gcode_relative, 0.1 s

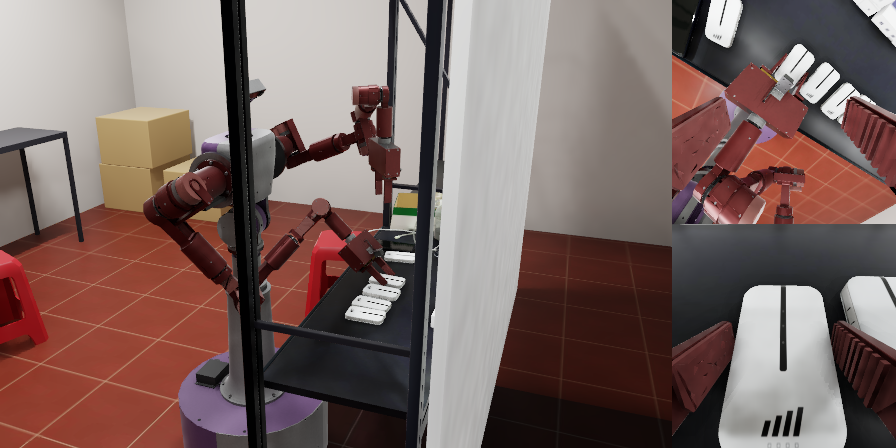R 515 -37 21, 76 -7 -65, -8 -100 2, 62. L 494 -29 288, 1 1 -100, 57 -82 -1, 73. Camera 938 -1681 816, -32 88 -34, 94 34 0

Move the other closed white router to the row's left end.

T1 G91 G1 X0.0 Y0.0 Z0.0 A0.0 B0.0 C0.0 S77.9
T2 G91 G1 X0.0 Y0.0 Z0.0 A0.0 B0.0 C0.0 S72.6
